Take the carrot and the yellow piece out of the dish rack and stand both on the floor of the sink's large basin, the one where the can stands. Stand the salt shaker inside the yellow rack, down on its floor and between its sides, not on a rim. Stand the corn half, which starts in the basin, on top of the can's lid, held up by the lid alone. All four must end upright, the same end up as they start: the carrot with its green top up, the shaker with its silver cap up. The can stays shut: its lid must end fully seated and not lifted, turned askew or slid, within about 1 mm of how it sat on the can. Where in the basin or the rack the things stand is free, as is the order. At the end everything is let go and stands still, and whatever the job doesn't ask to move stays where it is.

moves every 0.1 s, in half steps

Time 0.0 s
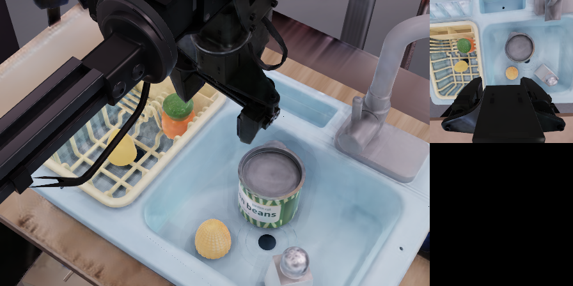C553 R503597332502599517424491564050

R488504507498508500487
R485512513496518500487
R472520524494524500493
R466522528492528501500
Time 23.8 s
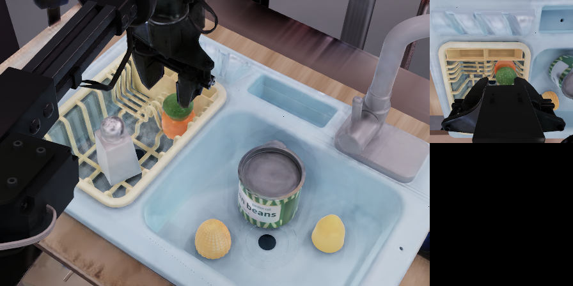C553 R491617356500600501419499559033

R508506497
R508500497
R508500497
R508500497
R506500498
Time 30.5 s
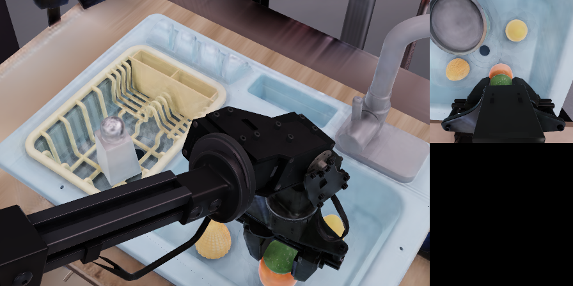C553 R516625313502600503414501551028

R496526496
R498522496
R496518496
R496514496
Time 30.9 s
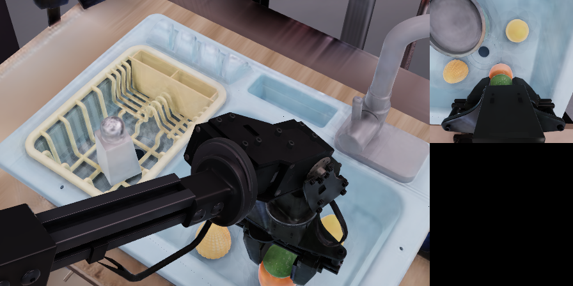C553 R516627313502600502414500551028

R496514496
R498512496
R498512496498500504514
R498508498498500502512
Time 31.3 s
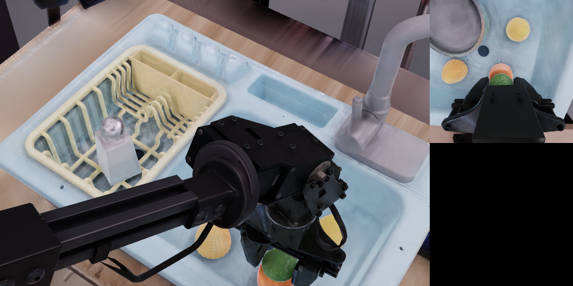C553 R516628313501600502414500551036

R498506498498500502507
R498504498
hold
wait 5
R498472506502492498500
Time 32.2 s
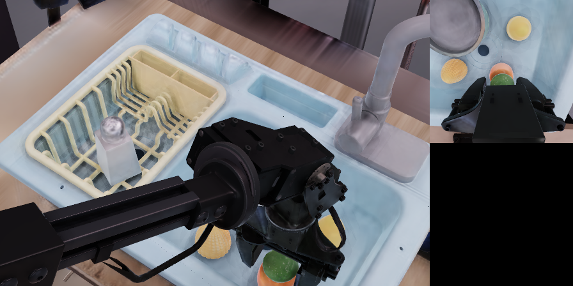C553 R515628312500600501414499550039

R497446512502482496500
R489436517502478496500
R483432521504474494500
R474448526504472494500
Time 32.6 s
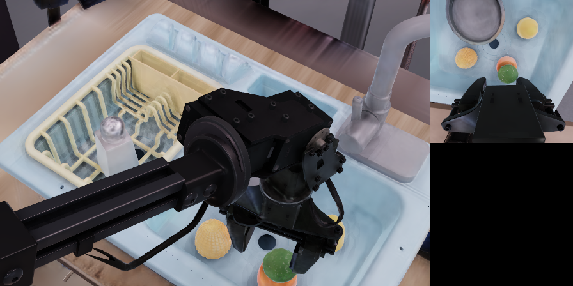C553 R513620314498600500408499539039

R470462530504472496500
R462482531502470498500
R460494531502470498500
R462510527502470498500
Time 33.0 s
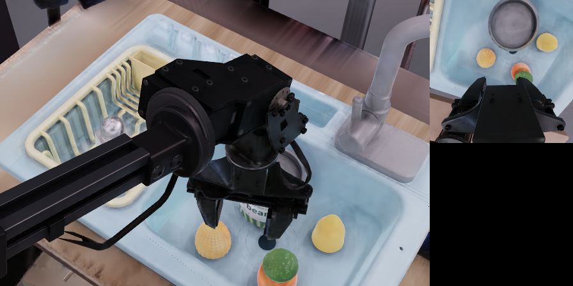C553 R507618319499600500402499521039

R467520522500476500500
R475520518498480500500
R483518515500484500500
R487518509500488500500
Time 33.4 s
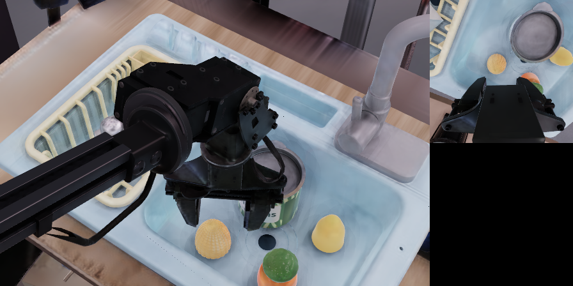C553 R503621321499600501400499509039

R490516507500490500500
R492516507500492500500
R492514507500492500500
R492514507500492500500
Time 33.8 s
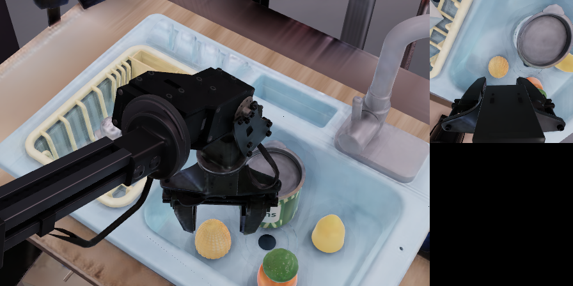C553 R502624322499600501400499505039

R492514507500492498500
R494510504500494498500
R494504504
R496500504
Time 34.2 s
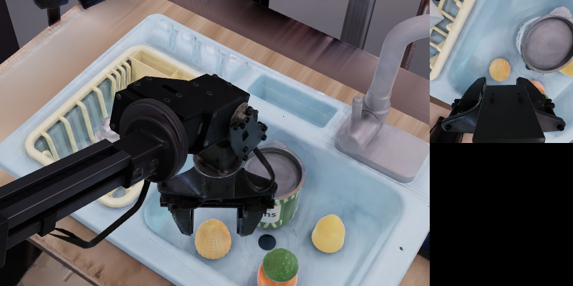C553 R501625322500600502400500503039

R496500504
R496500504
R496500504
R496500504
hold
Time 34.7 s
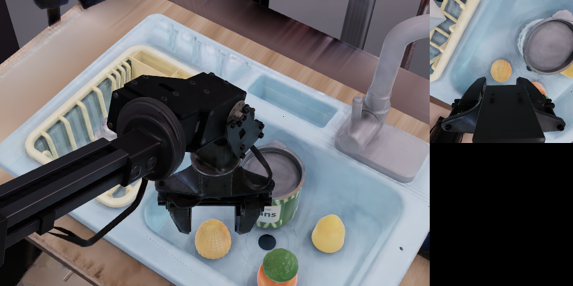C553 R501625323500600502400500502039

hold
hold
hold
R500512498
R500526498
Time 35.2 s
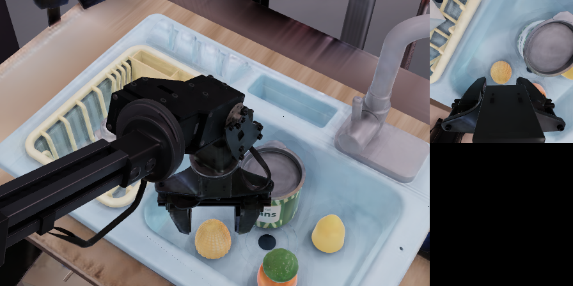C553 R501627323500600502400500502039

R500530496
R502526496
R504518496498502502500
R506512494
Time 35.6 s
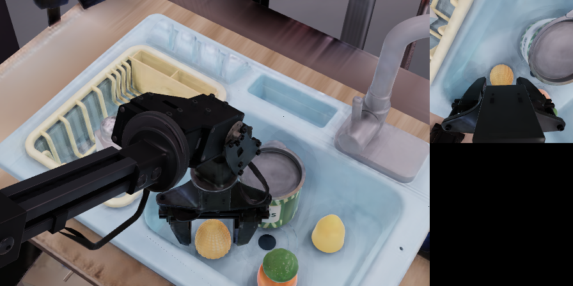C553 R501631323500600502400500502039

R504506496498502500494
R502502498500502500494
R502500498500502500488
R504500498500502500488
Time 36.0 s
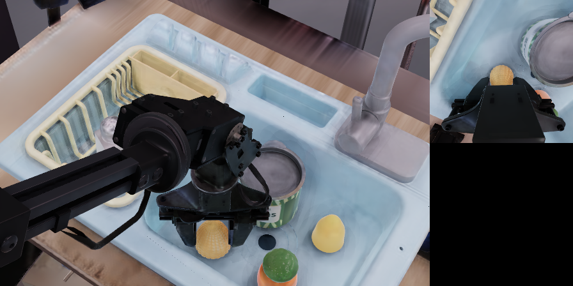C553 R501632323499600501400499502029

R502500498500502500488
R502500498500502500488
R502500498500500500488
R502500500500500500488
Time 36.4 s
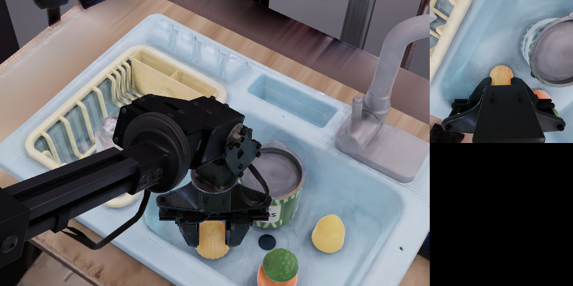C553 R501632323499600501400499502024

R502500500500500500494
R502500498500500500494
R502474502502500498494
R504450504504500498504
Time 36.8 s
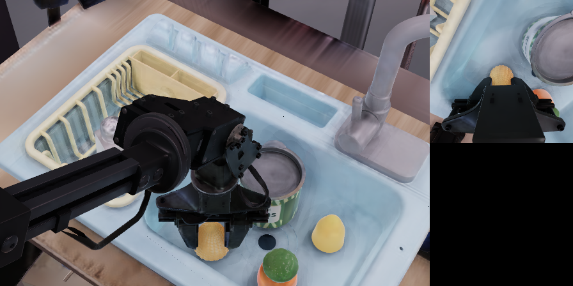C553 R500631322498600500400498502024

R502426504
R504410506506500496500
R504438506506500496500
R502472504
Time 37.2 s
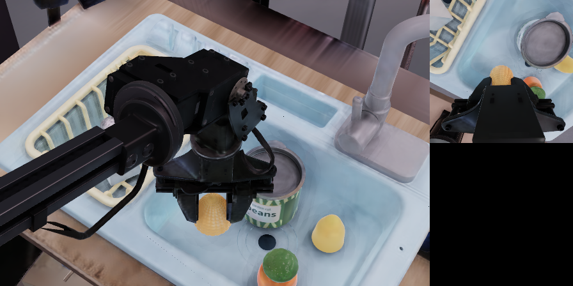C553 R501620323499600501400499502024

R500490502
R500490502
R500490502
R500490502
R502492502
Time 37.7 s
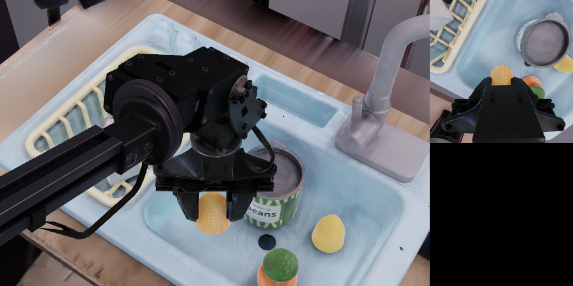C553 R501620323499600501400499502024

R502494502
R500498500
hold
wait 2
R513488511
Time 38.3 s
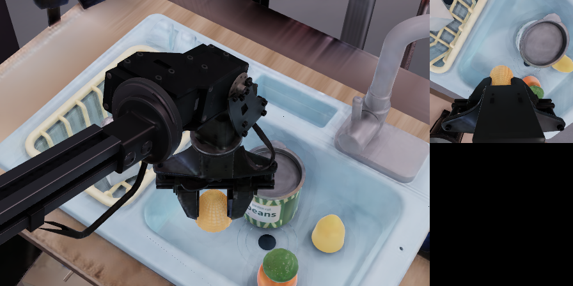C553 R501618323499600502400499502024

R526476522496500502500
R543466535
R549468541
R547482537
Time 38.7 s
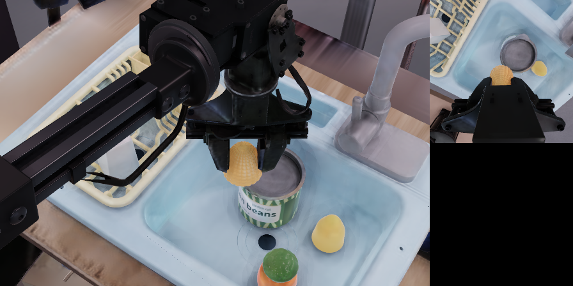C553 R508609330500600503400500501024

R540498531
R530514522498502502500
R523522518
R515532509
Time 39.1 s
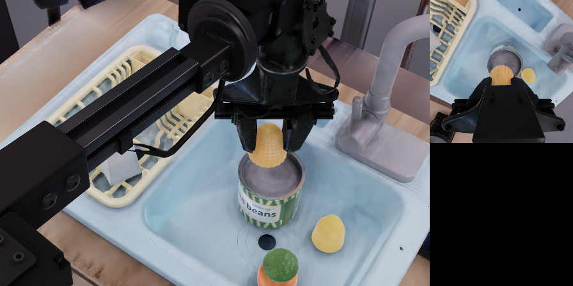C553 R514610334500600502400500502024

R508536505
R504536502
R502536498
R502532498496500504500
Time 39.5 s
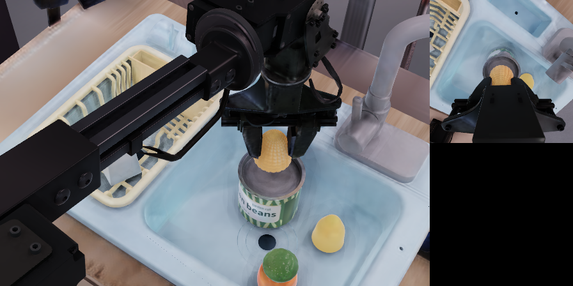C553 R515614335501600503400501502024

R500526498
R500524498
R500526498
R500528498
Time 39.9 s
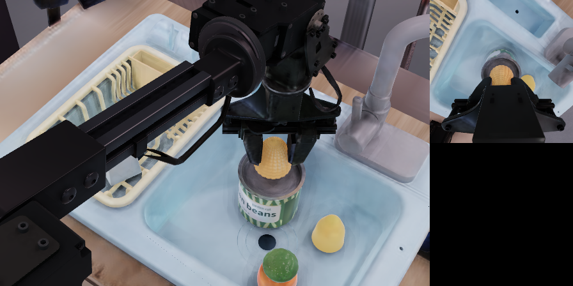C553 R515616335501600503400500502024

R500526498
R500518496
R500514496
R500512498
R502512498
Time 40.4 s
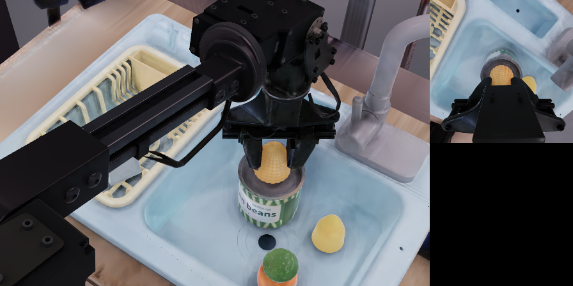C553 R515618335500600502400500502024

R500512498
R500510498
R500506498498500502515
R500502500500500500515
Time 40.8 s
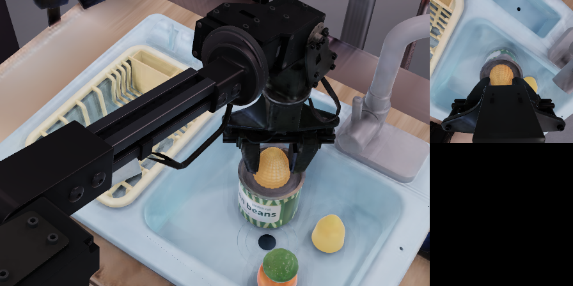C553 R515619335500600501400499502033

R500502500500500500510
hold
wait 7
R502466502502500498500
R502436504504500498500
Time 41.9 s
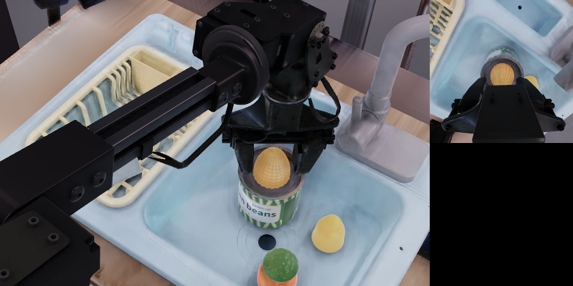C553 R515618334498600500400498502038

R500408504504500496511
R500398504504500496511
R500428504506500496506
R500468504
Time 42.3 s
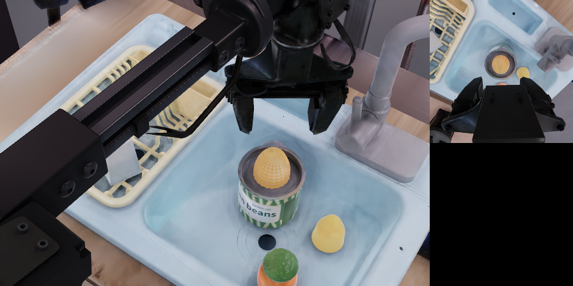C553 R515605335499600501400499502049

R498488500
R498490500
R498490500
R498488500
R498490500
R498494502
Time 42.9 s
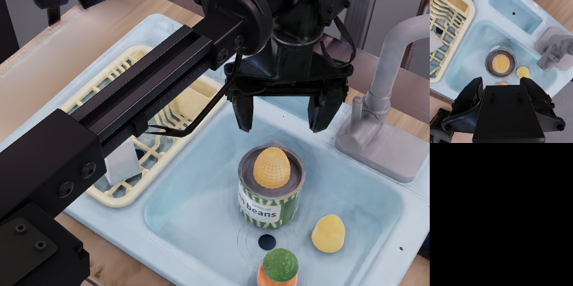C553 R515604335499600501400499502049

hold
hold
hold
hold
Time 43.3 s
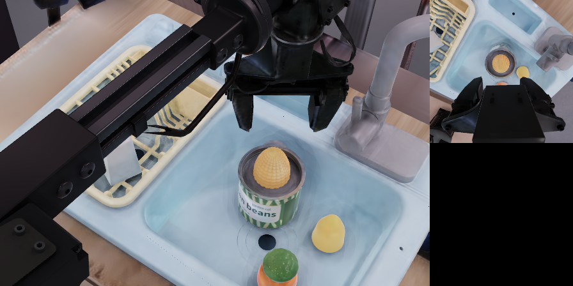C553 R515604335500600502400500502049

hold
hold
hold
hold
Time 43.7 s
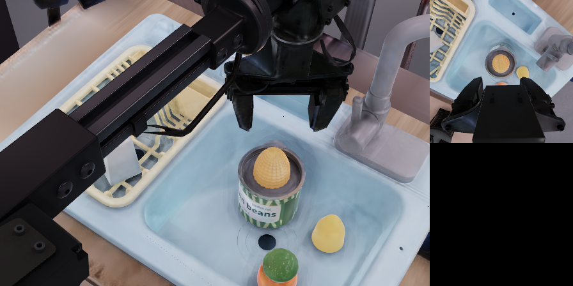C553 R515604335500600502400500502049

hold
hold
hold
hold
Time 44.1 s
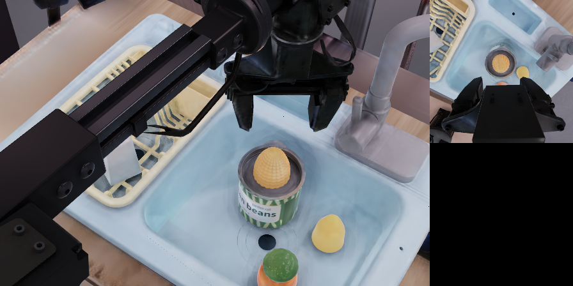C553 R515604335500600502400500502049

done
